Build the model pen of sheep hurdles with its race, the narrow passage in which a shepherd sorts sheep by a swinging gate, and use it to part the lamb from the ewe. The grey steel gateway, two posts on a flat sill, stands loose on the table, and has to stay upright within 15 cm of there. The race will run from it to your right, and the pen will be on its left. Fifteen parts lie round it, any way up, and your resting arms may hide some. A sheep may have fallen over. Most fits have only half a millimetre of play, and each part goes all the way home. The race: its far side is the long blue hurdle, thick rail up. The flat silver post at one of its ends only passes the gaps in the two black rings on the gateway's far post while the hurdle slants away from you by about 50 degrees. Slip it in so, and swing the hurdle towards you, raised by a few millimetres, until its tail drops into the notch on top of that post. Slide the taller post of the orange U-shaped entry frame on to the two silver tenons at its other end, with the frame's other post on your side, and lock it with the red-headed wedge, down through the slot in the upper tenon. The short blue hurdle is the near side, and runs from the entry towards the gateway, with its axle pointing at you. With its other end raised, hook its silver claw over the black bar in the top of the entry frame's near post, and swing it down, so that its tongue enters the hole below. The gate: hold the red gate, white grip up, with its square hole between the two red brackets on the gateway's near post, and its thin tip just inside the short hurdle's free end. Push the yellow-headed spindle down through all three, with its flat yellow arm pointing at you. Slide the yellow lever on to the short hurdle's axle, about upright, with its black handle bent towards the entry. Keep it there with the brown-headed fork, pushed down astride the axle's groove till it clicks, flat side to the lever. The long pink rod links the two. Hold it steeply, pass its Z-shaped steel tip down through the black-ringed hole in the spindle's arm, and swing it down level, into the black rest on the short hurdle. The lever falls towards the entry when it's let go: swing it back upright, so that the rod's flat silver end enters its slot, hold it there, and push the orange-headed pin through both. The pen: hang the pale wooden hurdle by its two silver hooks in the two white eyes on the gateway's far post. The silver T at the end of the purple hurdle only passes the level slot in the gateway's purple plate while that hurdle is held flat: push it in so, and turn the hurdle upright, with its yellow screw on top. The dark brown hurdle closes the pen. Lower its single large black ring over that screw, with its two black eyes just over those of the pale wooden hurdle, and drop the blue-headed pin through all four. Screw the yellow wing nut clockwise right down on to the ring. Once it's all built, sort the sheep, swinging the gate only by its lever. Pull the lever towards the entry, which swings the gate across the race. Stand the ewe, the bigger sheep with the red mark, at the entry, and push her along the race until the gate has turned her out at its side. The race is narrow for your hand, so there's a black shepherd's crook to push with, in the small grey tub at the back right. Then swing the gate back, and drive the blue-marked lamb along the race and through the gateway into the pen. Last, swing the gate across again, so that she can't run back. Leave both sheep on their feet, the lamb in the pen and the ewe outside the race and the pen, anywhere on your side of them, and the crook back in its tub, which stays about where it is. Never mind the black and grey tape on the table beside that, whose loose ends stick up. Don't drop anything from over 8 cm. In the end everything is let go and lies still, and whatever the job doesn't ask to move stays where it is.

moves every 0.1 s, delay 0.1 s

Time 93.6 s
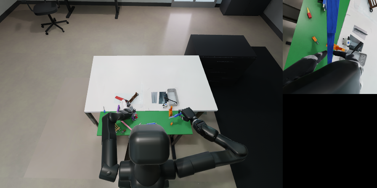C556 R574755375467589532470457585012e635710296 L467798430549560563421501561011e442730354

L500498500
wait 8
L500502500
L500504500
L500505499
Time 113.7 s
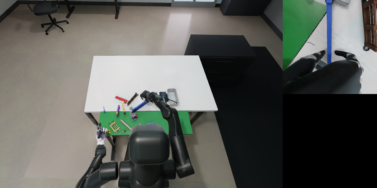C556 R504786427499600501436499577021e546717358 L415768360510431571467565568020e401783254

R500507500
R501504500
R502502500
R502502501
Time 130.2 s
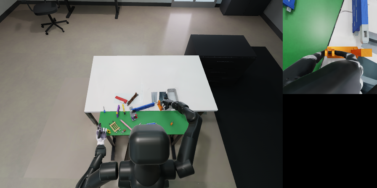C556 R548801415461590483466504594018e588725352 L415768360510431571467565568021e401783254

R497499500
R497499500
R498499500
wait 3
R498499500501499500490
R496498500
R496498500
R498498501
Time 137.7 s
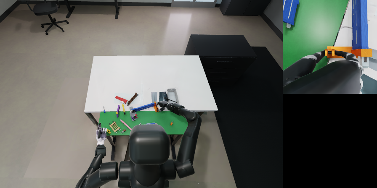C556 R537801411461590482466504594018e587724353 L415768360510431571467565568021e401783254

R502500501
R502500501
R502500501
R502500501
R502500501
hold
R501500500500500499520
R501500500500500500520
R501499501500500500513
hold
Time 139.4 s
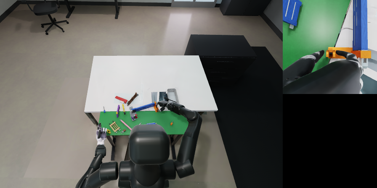C556 R537798411462590481465505594026e588722353 L415768360510431571467565568021e401783254

R503485503
R501493502
hold
hold
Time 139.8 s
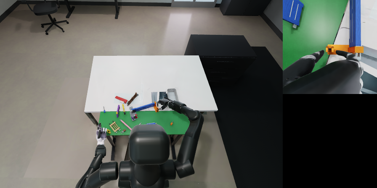C556 R539793412462591482465504594026e589718352 L415768360510431571467565568021e401783254

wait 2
R501496492500499501496
R502493483500497501500
R506492474500495501500
R509492468501494501500
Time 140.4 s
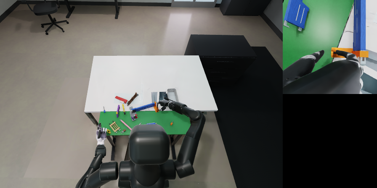C556 R538792407460590480463504593026e592716351 L415768360510431571467565568021e401783254

R509495477501496501500
R509498476500496501500
R508500470500494501500
R507501462499493502500
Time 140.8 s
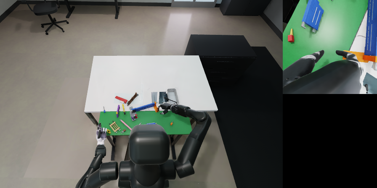C556 R541791396461589478456503590026e599713347 L415768360510431571467565568021e401783254

R507500476500496501500e518501488
R507503475500496501500e518503487
R507506469500495502500
R508509460499493503500
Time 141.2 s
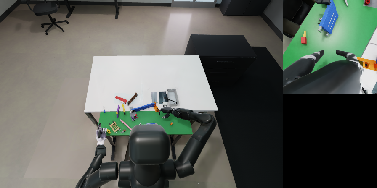C556 R542790386461589475449502586026e605712342 L415768360510431571467565568021e401783254

R510511462499494502500
R509511466498495502500
R507511471498496501500
R504508481
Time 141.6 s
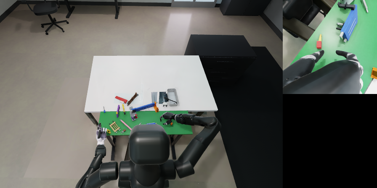C556 R545793373461587471442501582026e611713338 L415768360510431571467565568021e401783254

R503508485500498501500
R503508487500497501500
R504509487
R503508488499498501500e506508494
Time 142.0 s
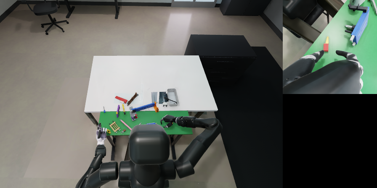C556 R546796368461587470440501580026e613714336 L415768360510431571467565568021e401783254

R502506491e506507495
R501507494
R499508496
R498509497
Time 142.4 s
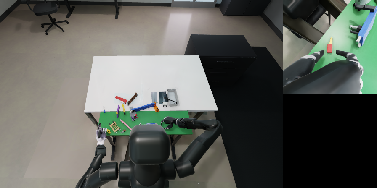C556 R547798365461586469439501579026e614717335 L415768360510431571467565568021e401783254

R498509498
R499506498
R500503499
hold
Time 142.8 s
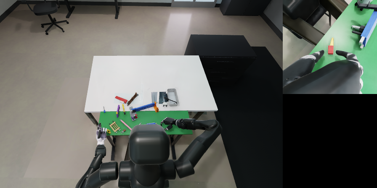C556 R546800364461586468439501579026e614718336 L415768360510431571467565568021e401783254

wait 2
R499504499501500499500
R498507498
R498507497
R498507497
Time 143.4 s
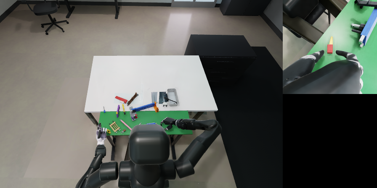C556 R546801365461587469439501579026e613719336 L415768360510431571467565568021e401783254

R499508497
R499507498
R499507498
R499508498
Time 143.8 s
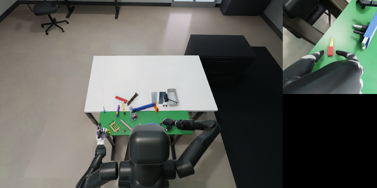C556 R545804364461587469439501579026e613721336 L415768360510431571467565568021e401783254

R499507498
R499508498
R499508498
R499507497
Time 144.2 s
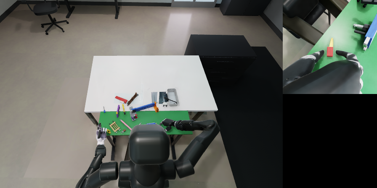C556 R544805363461587469439500579026e612722337 L415768360510431571467565568021e401783254

R500506498
R500505498
R500505499
R500504499
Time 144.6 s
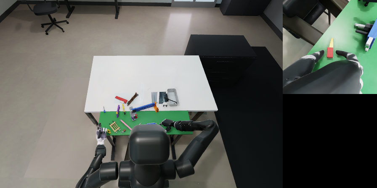C556 R544807363461587469439500579026e612724337 L415768360510431571467565568021e401783254

R501503499
R501502499
R501502499
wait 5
R500501500
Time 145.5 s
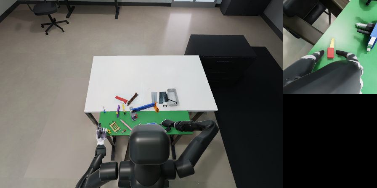C556 R544808363461587469439501579026e612724337 L415768360510431571467565568021e401783254

R500502500
R500503500
R500500500
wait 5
R500500500500500500475
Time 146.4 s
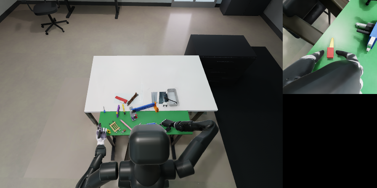C556 R544808363461587469439500579026e612724337 L415768360510431571467565568021e401783254

R500500500500500500475
R500500500500500500492
R500500500500500500492
R500500500500500500492
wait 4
R500490501
R499481502
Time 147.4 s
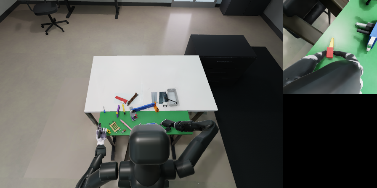C556 R544808363461587469439500579013e612725337 L415768360510431571467565568021e401783254

R498466510506497499492
R498456520513493497492
R496453530520489495492
R495454536523487494492
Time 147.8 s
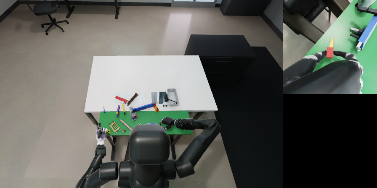C556 R543798366466591475433496574013e612716337 L415768360510431571467565568022e401783254

R493458537524486495492
R491461536524485495492e496484501
R492467535524485494492e496489502
R493471534523486494492
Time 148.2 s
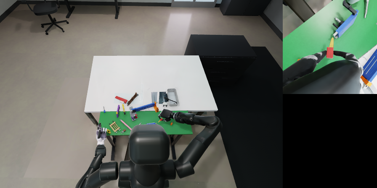C556 R541784379477597500419481555013e610708338 L415768360510431571467565568022e401783254

R495476534522486494492
R493478533522486494492
R493482534522486494492
R493484533522486494492
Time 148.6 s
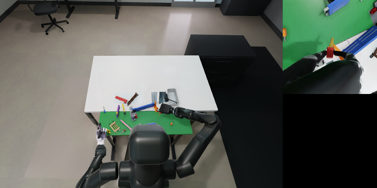C556 R540776393483595528408475531013e608706340 L415768360510431571467565568022e401783254

R494489533522486494492
R495492532522486494492
R495496532521487493492
R495498533521487493492
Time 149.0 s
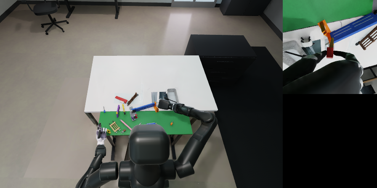C556 R538770406483583553403477504013e603707343 L415768360510431571467565568022e401783254

R494504532521486493492e486522513
R495507532521486493492e485527513
R495514530519488495492
R495519528518489495492
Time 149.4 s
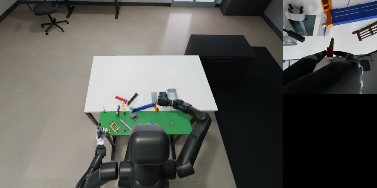C556 R537770419478564573403490479013e597713348 L415768360510431571467565568022e401783254

R494525521514491496492
R494528515510493497492
R496528506504496499492
R498526500
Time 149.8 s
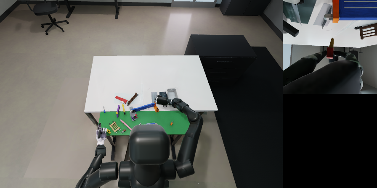C556 R535777428471550581406500467013e590724352 L415768360510431571467565568022e401783254

R499516498e500517498
R499507498e503510497
hold
R501502500
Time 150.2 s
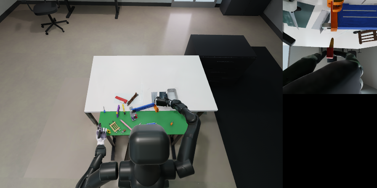C556 R534781427470550581406500465013e588730352 L415768360510431571467565568022e401783254

R501502500
hold
hold
hold
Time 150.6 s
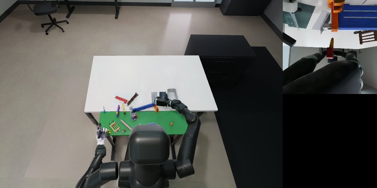C556 R535782428470550581406500466013e588730352 L415768360510431571467565568022e401783254

hold
R501503499
R502505499
R502507500500501501492
R502507500
R500505499
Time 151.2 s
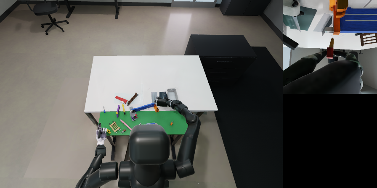C556 R536784427471551581406500467013e589732352 L415768360510431571467565568022e401783254

Re502506498
hold
hold
hold
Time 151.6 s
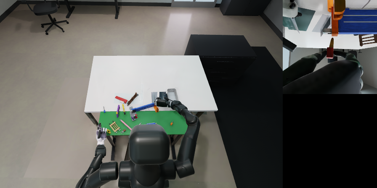C556 R535784427470550581406499466013e589733351 L415768360510431571467565568022e401783254

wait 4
R501501501
R501502500
R500502500
R499502499e502508497
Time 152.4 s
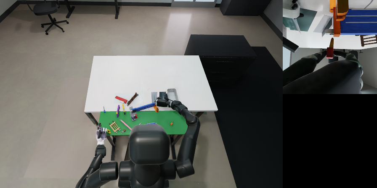C556 R536785427471550581406499467013e589734351 L415768360510431571467565568022e401783254

R499503499e502510497
R500504500
R501505500
R500503499
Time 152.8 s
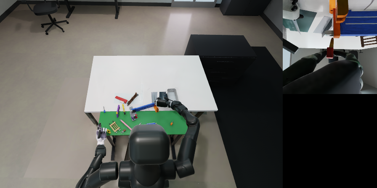C556 R536786428471550582406499467013e589736350 L415768360510431571467565568022e401783254

R498503499
R498503499
R498502499
R498502499
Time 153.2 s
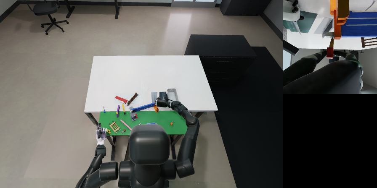C556 R536786428471550582405499468013e589737350 L415768360510431571467565568022e401783254

R499502498
R499501498
R499501499
hold
R500503499
R500505499500500499492
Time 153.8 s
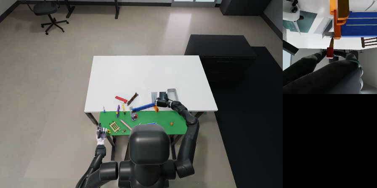C556 R536786428471550582405499467013e589737350 L415768360510431571467565568022e401783254

R499506499
R499507499500499498492
R499508499
R499507499500500498492
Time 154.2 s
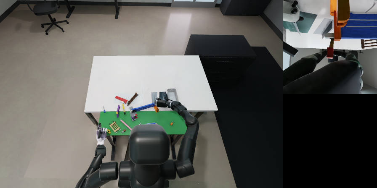C556 R536788428471550582406500467013e588738350 L415768360510431571467565568022e401783254

R499503500
R499502499500499500492
R499502500e500507498
R499503500e500508498
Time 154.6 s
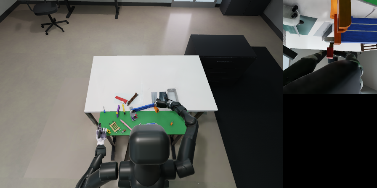C556 R536790427471550582406502466013e588739350 L415768360510431571467565568022e401783254

R499503500
R499503500
R499503500
R499503500
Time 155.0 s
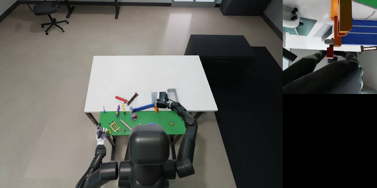C556 R536791427471550582406502466013e587741350 L415768360510431571467565568022e401783254

R499502500
R499502500
R499502500
R499502500
